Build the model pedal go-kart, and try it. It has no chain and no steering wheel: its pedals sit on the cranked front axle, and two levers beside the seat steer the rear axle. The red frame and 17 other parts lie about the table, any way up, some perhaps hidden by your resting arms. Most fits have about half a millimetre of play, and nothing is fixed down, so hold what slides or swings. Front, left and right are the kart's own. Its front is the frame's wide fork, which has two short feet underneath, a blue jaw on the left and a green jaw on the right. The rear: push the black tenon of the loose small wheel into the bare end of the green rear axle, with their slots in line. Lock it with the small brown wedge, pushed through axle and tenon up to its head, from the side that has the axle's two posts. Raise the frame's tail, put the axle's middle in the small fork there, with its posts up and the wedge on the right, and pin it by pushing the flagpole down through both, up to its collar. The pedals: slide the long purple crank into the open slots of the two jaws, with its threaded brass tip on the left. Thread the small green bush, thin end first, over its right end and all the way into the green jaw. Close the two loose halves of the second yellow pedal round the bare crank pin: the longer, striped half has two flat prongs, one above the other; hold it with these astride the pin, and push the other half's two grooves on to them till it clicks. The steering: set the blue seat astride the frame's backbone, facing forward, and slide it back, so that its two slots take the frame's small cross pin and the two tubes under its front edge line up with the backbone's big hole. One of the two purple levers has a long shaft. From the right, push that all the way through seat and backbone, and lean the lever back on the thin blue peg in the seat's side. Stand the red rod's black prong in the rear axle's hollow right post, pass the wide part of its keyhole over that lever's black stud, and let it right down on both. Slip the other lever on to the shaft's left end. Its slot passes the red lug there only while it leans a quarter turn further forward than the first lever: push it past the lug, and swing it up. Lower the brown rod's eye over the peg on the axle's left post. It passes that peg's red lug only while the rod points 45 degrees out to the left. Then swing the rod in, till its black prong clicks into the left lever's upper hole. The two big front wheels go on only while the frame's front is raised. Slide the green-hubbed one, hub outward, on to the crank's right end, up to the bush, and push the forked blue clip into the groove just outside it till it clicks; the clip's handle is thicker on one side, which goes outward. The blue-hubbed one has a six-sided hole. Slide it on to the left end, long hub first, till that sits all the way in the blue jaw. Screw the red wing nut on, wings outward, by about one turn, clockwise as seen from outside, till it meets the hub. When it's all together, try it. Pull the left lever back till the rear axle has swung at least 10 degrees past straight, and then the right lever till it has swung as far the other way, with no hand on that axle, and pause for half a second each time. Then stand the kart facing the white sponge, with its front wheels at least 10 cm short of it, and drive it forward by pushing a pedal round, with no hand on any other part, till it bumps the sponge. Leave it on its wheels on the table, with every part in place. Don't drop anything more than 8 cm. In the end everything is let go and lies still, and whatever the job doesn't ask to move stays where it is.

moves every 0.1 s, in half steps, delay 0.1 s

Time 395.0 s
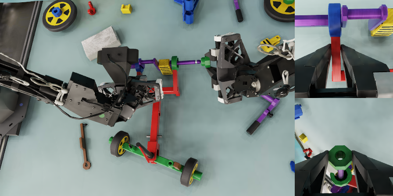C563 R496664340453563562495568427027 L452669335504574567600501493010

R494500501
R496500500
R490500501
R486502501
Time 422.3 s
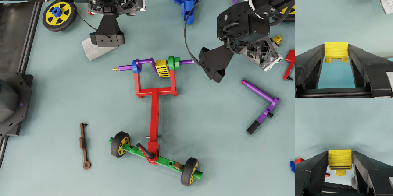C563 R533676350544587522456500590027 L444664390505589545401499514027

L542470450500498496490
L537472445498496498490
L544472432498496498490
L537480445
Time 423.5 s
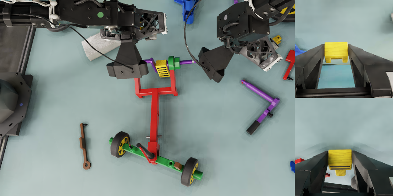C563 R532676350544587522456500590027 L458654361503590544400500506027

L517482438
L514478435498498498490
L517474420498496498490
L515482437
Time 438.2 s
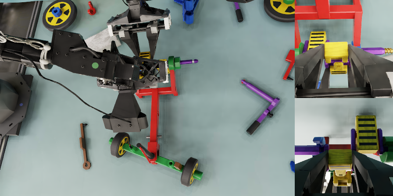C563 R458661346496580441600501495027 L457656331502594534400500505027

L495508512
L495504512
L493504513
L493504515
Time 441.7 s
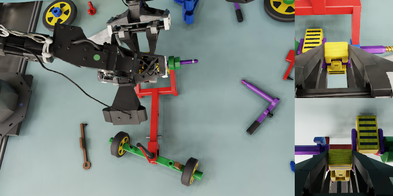C563 R457661346496580441600501495027 L457657334501594533400499505027

L501504506
L501504506
L503502506
L501504506
L501504508
L501504510
L501504514
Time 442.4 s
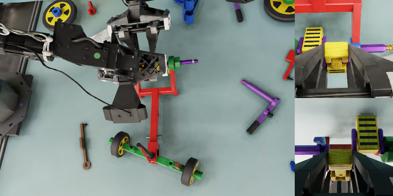C563 R457661346496580441600501495027 L457657335501594533400499505027

L499506516
L500506518
L500506520
L499504516
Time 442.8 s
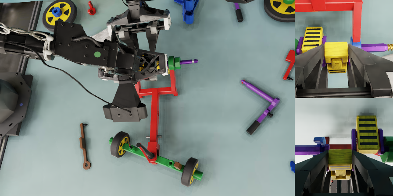C563 R457661346496580441600501495027 L457658336501594533400500505027

L499504512
L499504510
L499504512
L499504510
L499504510
L499504510
L499502510
L501502508
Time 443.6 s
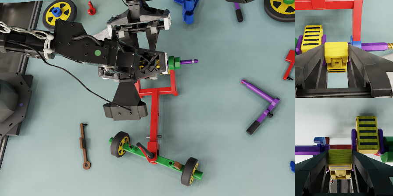C563 R457661347496580441600501495027 L457658337501594533400500505027

L501502508
L501502508
L501502506
L501502508
L501502508
L501502506
L499504506
L499504506
L501502506
R499498494 L501504514502498502490
R499498488 L502504520
R500498482 L500506522
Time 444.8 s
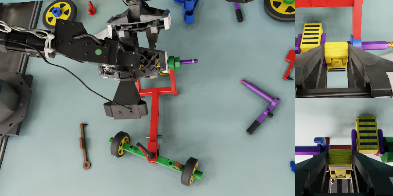C563 R457661347496581441600501495027 L457658338501594534400499505027

R500496476 L500506522
R500492472 L502502518
R499492466 L500502520
R497492468 L500502520
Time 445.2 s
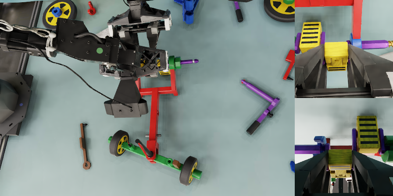C563 R458661347495581442600501493027 L457658338501594534400499506027

R497492468 L500502520
R497494468 L500502520
R495492468496496498490 L500502520
R495492468496496498490 L500502520
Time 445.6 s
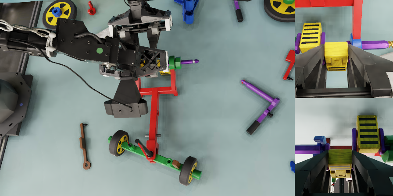C563 R458661347494581442600501492027 L457658338501594533400499506027

R495492468496494498490 L500502520
R495492468496494498490 L499500512
R495492468496494498490 L498500504
R495492468496494500490 L500498498
R495492468496494500490
R496494476498494498490
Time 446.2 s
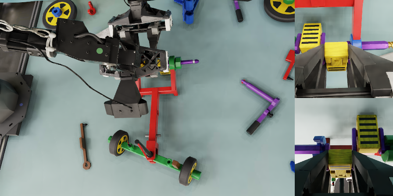C563 R458661346494581442600501492027 L457658338501594534400499506027

R496496482498494498490
R497498488498494498490
R497498490
R497500490
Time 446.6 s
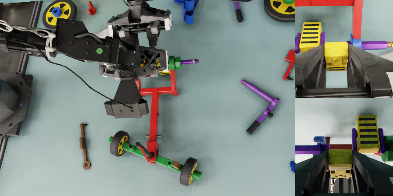C563 R458661346495581441600501493027 L457658338501594534400499505027

R497500488
R497498490
R497498490
R497498488
R497498490
R497498488
R497498488
R497498488
R497498488
R497498488
R499498490
R497498490
R497498492
R497500492
R497498490
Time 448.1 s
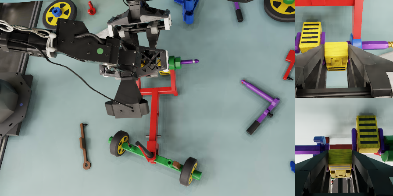C563 R458661346496581441600500494027 L457658338500594534400499504027

R499500490
R499500490
R497498490
R498500498 L499498490
R500502502 L500498482
R500502504 L498500482
R501504510 L499500484
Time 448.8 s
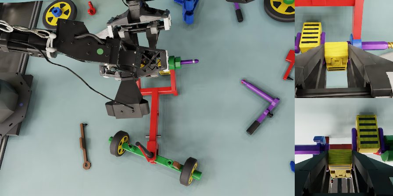C563 R458661346497580441600500494027 L457658338500594534400499503027

R502504518 L499500486
R504504518 L499498486
R504504518 L501500484
R504504518 L501500484
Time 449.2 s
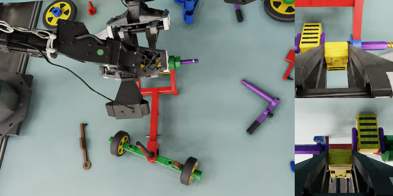C563 R457661346498580440600500496027 L457658338500594534400499503027

R504502518 L501500484
R506504518 L501498484
R504502518 L501498484
R503502516 L499498486
R506504518 L499500492
R506504518 L500500500
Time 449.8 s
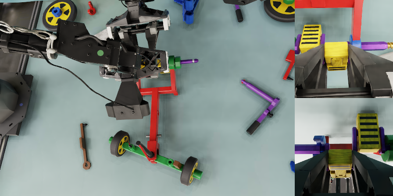C563 R457661346498580440600500496027 L457658338500594535400498503027

R505502514
R505500510
R505500510
R505500510
